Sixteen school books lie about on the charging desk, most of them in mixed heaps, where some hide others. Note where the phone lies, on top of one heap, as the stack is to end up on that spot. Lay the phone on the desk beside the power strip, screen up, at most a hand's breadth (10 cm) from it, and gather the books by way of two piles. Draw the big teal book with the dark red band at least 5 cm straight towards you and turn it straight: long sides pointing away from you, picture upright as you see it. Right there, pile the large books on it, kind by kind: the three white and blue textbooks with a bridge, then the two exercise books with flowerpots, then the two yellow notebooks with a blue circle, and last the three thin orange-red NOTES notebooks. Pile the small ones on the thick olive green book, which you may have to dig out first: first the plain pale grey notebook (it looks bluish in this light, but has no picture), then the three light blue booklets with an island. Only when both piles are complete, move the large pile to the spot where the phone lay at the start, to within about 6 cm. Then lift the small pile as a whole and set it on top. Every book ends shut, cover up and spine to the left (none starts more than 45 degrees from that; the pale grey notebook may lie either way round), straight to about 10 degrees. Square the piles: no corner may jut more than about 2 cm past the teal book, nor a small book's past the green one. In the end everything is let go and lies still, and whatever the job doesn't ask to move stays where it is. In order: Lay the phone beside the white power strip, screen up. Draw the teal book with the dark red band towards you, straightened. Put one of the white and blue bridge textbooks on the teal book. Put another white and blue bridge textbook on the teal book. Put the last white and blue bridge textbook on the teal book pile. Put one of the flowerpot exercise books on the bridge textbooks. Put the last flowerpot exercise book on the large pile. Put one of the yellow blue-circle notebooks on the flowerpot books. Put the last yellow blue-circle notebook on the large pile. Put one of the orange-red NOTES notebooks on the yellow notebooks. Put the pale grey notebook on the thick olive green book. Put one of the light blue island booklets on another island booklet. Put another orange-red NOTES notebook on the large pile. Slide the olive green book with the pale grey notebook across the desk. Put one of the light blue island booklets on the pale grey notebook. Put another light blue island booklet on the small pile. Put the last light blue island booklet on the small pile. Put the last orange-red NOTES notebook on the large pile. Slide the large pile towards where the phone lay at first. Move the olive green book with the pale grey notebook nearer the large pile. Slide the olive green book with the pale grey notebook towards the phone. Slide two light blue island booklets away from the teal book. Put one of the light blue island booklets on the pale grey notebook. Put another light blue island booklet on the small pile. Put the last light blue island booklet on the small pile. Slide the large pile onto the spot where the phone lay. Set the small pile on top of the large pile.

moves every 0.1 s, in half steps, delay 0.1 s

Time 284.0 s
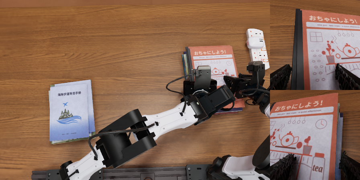C571 R594704336468560574595524522062 L559702332516560578598483493062

R538352547541494470500 L502388511507500483500
R509368511519494487500 L499372509505500486500
R485388480499494502500 L496358509503500490500
R487406484504494498500 L502360514507500483500
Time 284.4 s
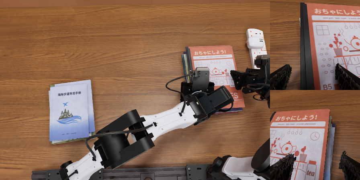C571 R594696334465564569593530519062 L556700330512565575599491492062

R503412510521494488500 L513366519513498475500
R512416521527494482500 L512380521513498475500
R511420520527494482500 L509390519512498476500
R511420520527494482500 L509392519512498476500
